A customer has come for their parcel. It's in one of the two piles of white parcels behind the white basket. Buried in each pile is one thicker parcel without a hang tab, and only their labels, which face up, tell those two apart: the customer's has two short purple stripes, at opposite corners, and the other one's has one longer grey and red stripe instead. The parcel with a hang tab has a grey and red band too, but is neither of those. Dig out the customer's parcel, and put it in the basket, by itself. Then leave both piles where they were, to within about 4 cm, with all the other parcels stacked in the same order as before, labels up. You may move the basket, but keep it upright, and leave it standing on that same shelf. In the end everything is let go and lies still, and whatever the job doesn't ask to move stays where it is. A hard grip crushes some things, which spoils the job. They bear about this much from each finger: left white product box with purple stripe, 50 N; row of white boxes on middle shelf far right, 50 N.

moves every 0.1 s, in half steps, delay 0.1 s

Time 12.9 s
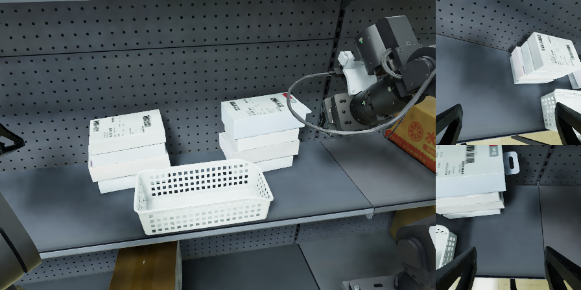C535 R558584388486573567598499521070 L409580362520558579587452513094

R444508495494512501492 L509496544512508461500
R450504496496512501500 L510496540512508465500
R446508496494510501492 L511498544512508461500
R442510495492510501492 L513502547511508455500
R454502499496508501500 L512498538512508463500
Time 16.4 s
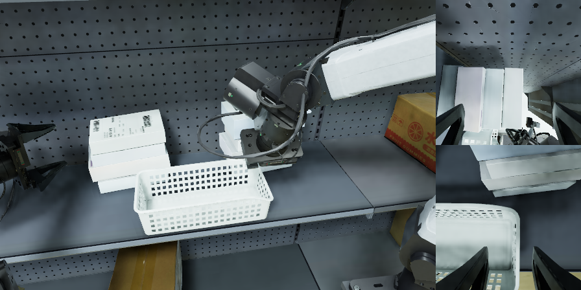C535 R524601382492585551598499518046 L416598395565505576501400506090

R503516496498500500494
R505530495498500500494
R507552491498502500492
R514572486498502498494
R514572486496502497492
R512558490498502500494
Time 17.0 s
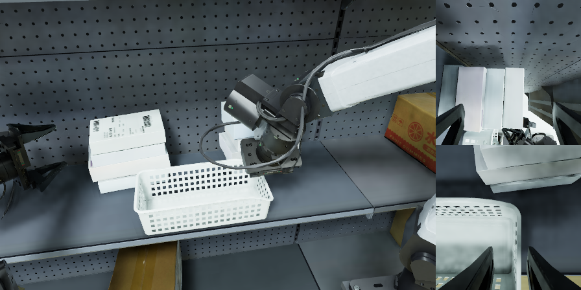C535 R525609381493586551598498518033 L416599395565505575501400506090

R505532497502502502481
R504518499502500502483
R507512497500500500485
R513512496498502498493
R535514495
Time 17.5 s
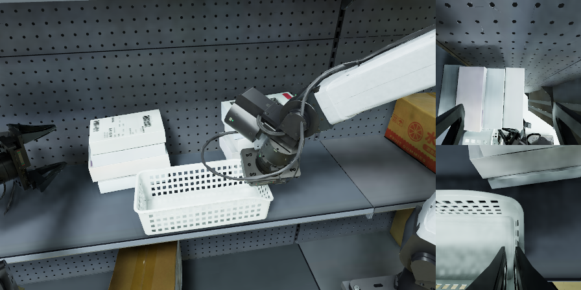C535 R524611381491585552599500517007 L416599395565505575500400506090

R553516498
R579514502
R592506506498502498500
R577508500
R571508497496494499500
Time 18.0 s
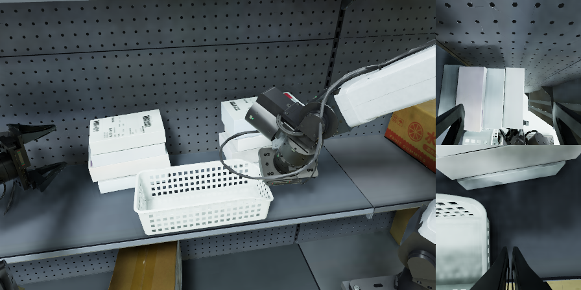C535 R537612383495585553599499511006 L416599395565505575500400506090

R573510497496492499500
R583512499494492499500
R587510500496492499500
R583510499496488499500
R582512497494486499500
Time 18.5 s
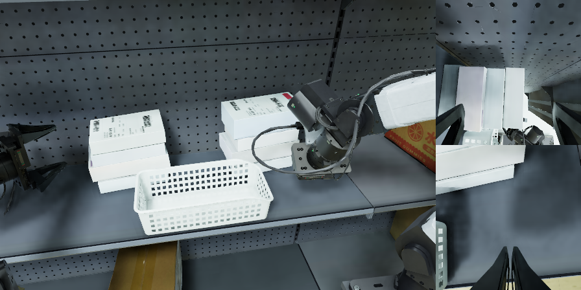C535 R554611386497585553600499507006 L416599395565505575500400506090

R557512495494484501500
R554514494494482501500
R560516491494482501500
R572516493496484501500
R552512494498484502500
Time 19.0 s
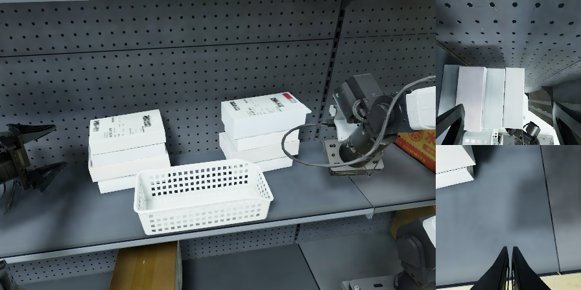C535 R572611389499585552600498505006 L416599395565505575500400506090

R545512495497482504500
R549512498499482504500
R561510499499484504500
R537510498499484504500
R522508499499480504500
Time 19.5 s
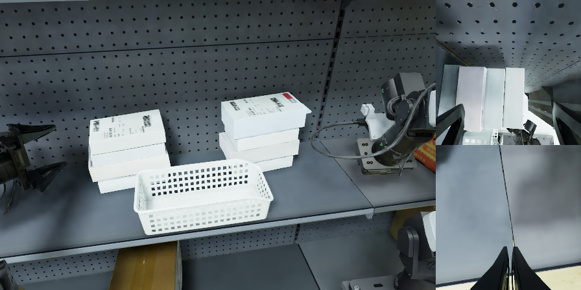C535 R587613389501586550600498503006 L416599395565505576500400506090

R519502505503482505500
R525498508503484507500
R526494512505488505500
R514490514507486505500
R506492511507486505500
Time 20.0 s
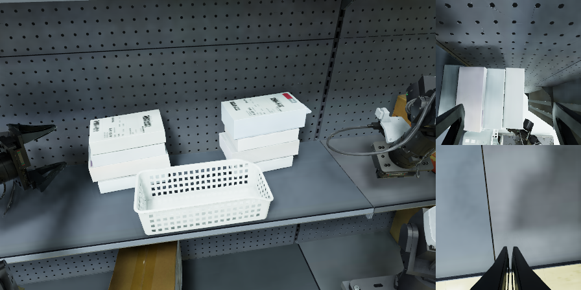C535 R593614389499587549600498506006 L416599395565505576500400506090

R505492509507488505500
R507492509507490505500
R506492511507490505500
R506492511507492505500
R504492511507492505500
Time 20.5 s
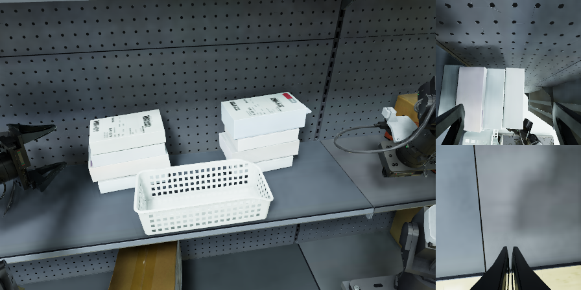C535 R597614390498587549600498507006 L416599395565505576500400506090

R501492508507492505500
R495492507507492505500
R491492507505492505500
R491492507505492505500
R491492507505492505500
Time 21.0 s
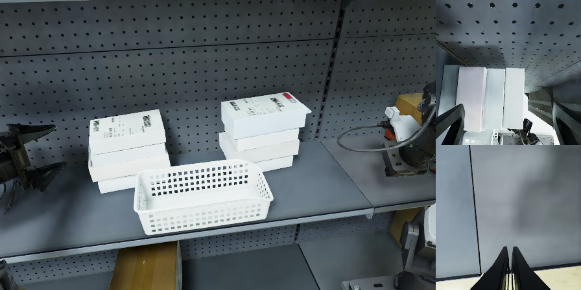C535 R598614390498587549600498507006 L416599395565505576500400506090

R491494505505492507500
R491496503505494507500
R493496503503496505500
R496498501
hold
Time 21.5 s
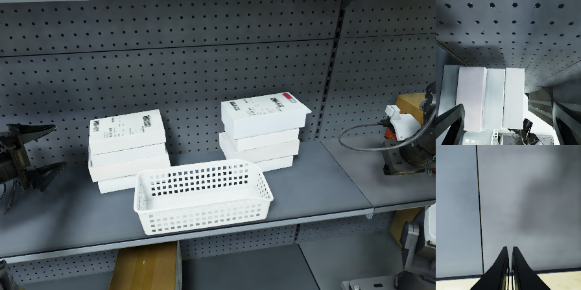C535 R597613391494586551599501510006 L416599395565505576500400506090

hold
hold
hold
R482494497498500498505
R462490494496498499505
R439484488496498497510
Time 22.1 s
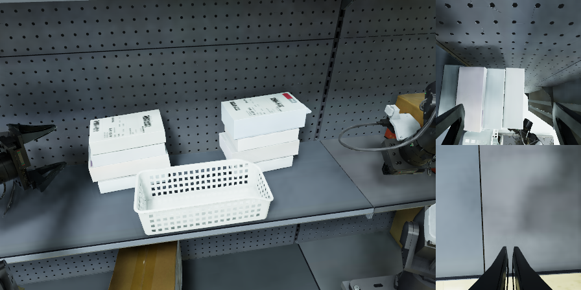C535 R594612391493585551599501513010 L416599395565505576500400506090

R424480480492500499507
R445488479492506499500
R449492474488510500507
R446492473488514498507
R437488476488510498500
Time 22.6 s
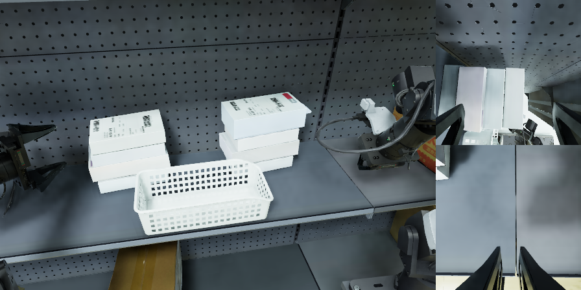C535 R579609390490586550598501519023 L416599395565505576500400506090

R435484476492512497507
R441484477490516496507
R439484476492514497500
R439484478492516497508
R440488480493516495508
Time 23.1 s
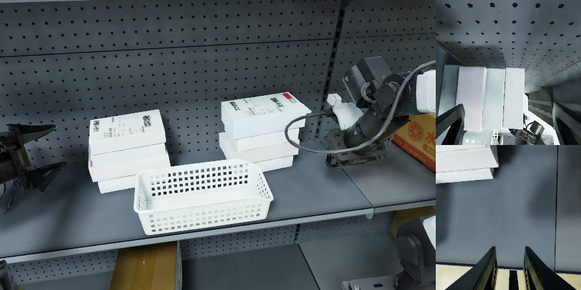C535 R561604387487587547597502523033 L416599395565505576500400506090

R445494479491516493500
R444496481491516493507
R442496481493516493507
R458498485495516493500
R455504487495516493500
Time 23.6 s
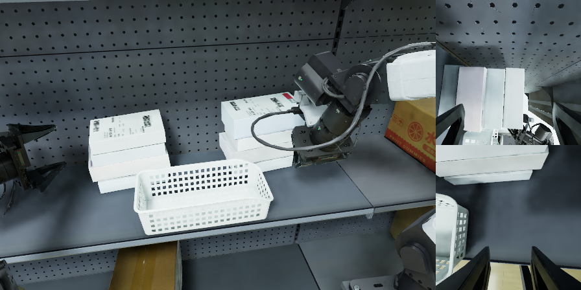C535 R545602383487589543597503525043 L416599395565505576500400506090

R457508487497516491500
R465508490497514491500
R471510491499514492500
R479510495499514492500
R477512494499512492500
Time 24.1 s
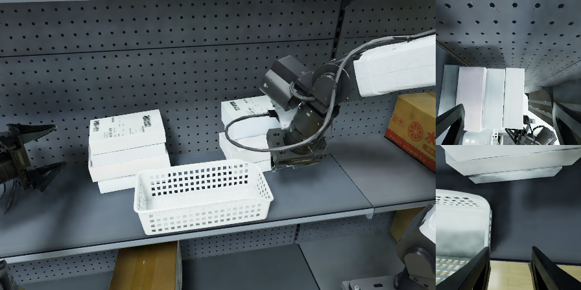C535 R534603381488591541598503522043 L416599395565505576500400506090

R481512495501510492500
R490508496501510492500
R494506499503510492500
R496504501503508492500
R496506499503508492500
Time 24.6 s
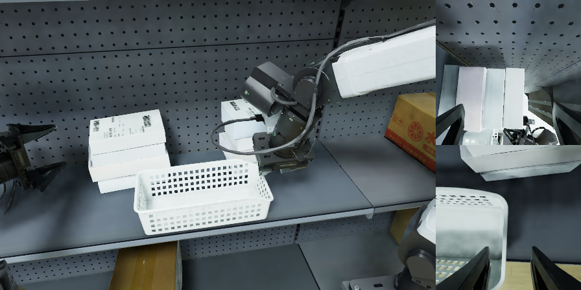C535 R529605380489591539598503520043 L416599395565505576500400506090

R494506499503506492500
R494506499503506492500
R496506499503506492500
R502504502503506492500
R506502503503506492500
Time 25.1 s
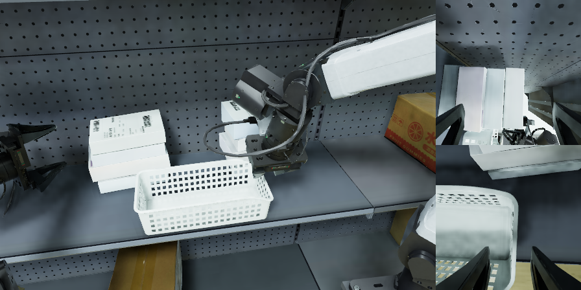C535 R526606379490592538598503520043 L416599395565505576500400506090

R508502503503506492500
R510502502503506492500
R512504502504506490500
R512504500504506490500
R512504500503504492500
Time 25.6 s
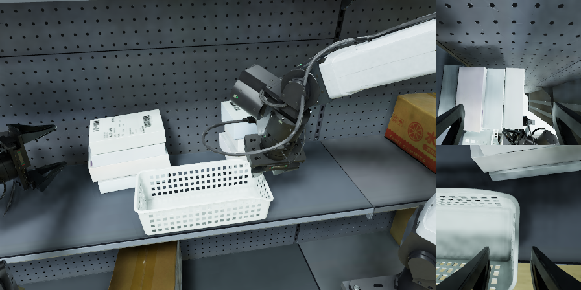C535 R526606380491592539598502519043 L416599395565505576500400506090

R510502500503504494500
R508500499
R506502499
hold
hold
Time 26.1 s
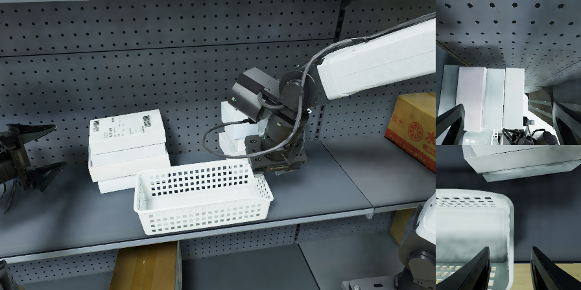C535 R527606380494591541599499517043 L416599395565505576500400506090

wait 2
R500516498
R500532498
R500552498498500500492
R498568498498500500492
R496562501500500502490
R491552505501498504494
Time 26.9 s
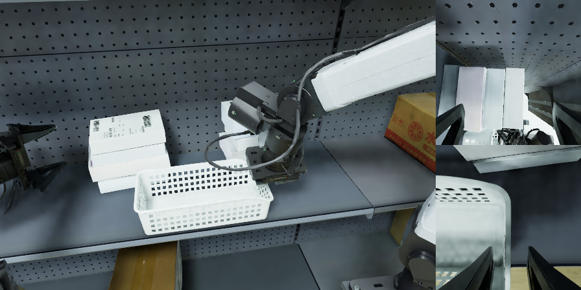C535 R529615379497592539598496517033 L416599395565505576500400506090

R489528506503498507482
R487514508503498507485
R491506505503500505484
R495506503501500504491
R512508502
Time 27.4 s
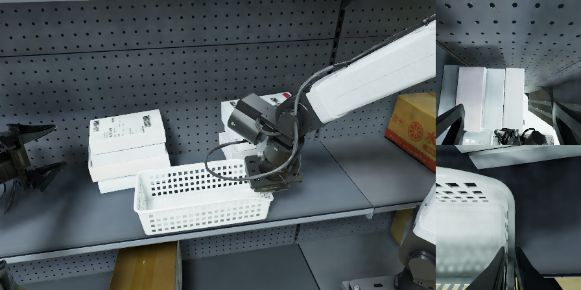C535 R527617380495591540599498517006 L416599395565505576500400506090

R528508504
R554506506500502500500
R576502508
R588498510
R588496510
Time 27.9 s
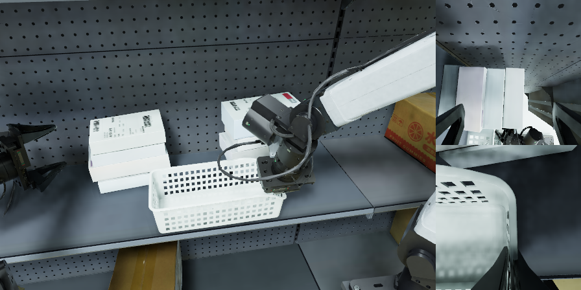C535 R538618381496591541599498513006 L416599395565505576500400506090

R569498509500494502500
R566498508500492502500
R567500509500490502500
R573498510500490502500
R575498510500490502500
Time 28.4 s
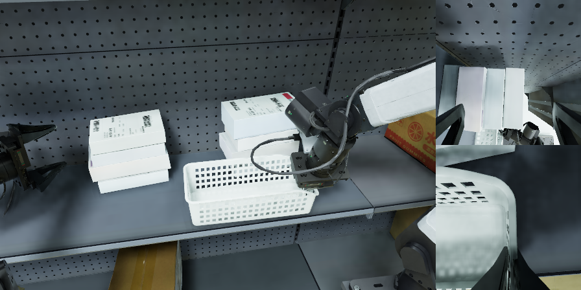C535 R555618384498591540600498509006 L416599395565505576500400506090

R573498510500488502500
R575500510499486504500
R546500505501486504500
R544500505502484502500
R549498508502484502500
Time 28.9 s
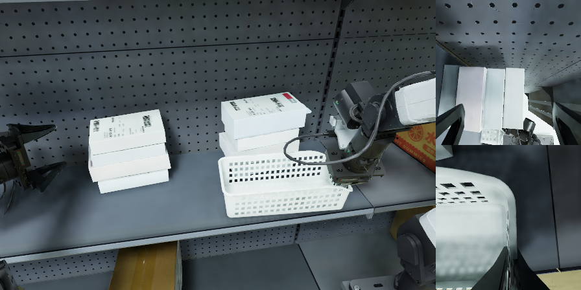C535 R570618386498592539600499508006 L416599395565505576500400506090

R569498511502486502500
R577498512504488503500
R569498513504484503500
R556498515503484505500
R546494519506484503500
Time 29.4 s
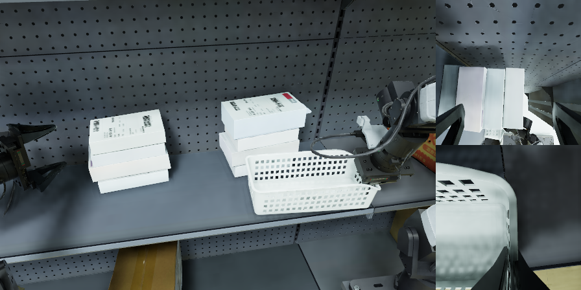C535 R588619387499593538600499505006 L416599395565505576500400506090

R537490522508484503500
R531486523508486503500
R527486524508488501500
R519484523510488502500
R515484521510490504500
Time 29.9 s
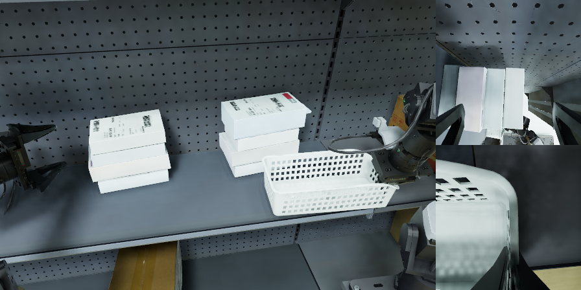C535 R595620388497593537600500508006 L416599395565505576500400506090

R515486521510492504500
R515486523508492501500
R515486523508494501500
R515484523510494504500
R513486520510494504500
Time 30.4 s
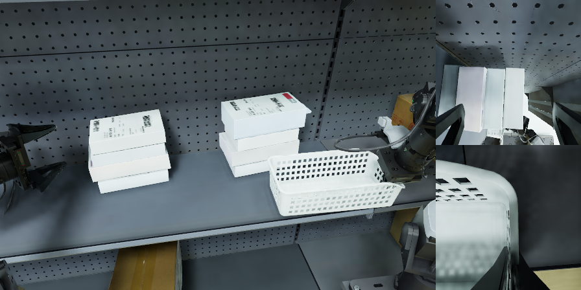C535 R598620389497593537600500508006 L416599395565505576501400506090

R507486519510494504500
R501486518510494504500
R499484518510494504500
R499484518510494504500
R499484518510494504500
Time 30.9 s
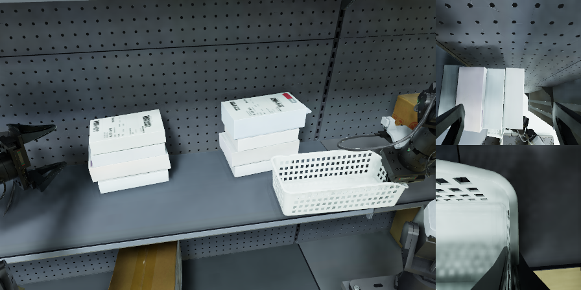C535 R599620389497593537600500509006 L416599395565505576501400506090

R499486518508496501500
R498492512506496501500
R497496506
hold
hold
